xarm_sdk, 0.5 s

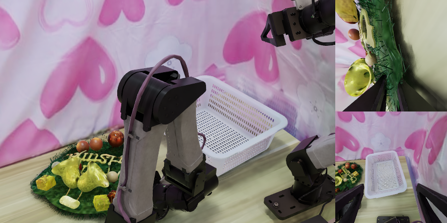R 154 -219 390, 80 0 -60, 0 -100 0, 90. L 203 133 11, 79 40 -47, -42 -22 -88, 12. Camera -502 380 752, 75 -36 -56, -44 -90 0
right.set_servo_cartesian([154.1, -219.4, 389.9, -179.6, -52.9, -0.2])
right.set_gripper_position(850)
left.set_servo_cartesian([203.0, 133.4, 10.6, -118.0, -0.4, -62.9])
left.set_gripper_position(115)

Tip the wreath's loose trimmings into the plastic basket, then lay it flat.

right.set_servo_cartesian([154.2, -219.5, 389.9, -179.6, -53.0, -0.3])
left.set_servo_cartesian([202.9, 133.1, 9.3, -118.3, 0.1, -63.1])
left.set_gripper_position(0)
